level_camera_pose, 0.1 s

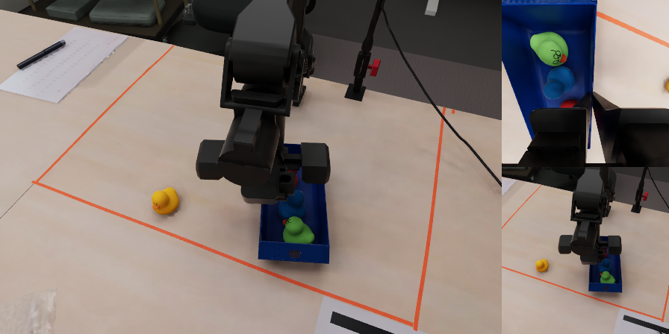R 11 451 329, 1 100 1, -100 1 7, 1. Camera 500, -2 77 64, 100 2 0
R503613332501600501400501507001

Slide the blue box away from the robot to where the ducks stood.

R502614331499600500400499507000
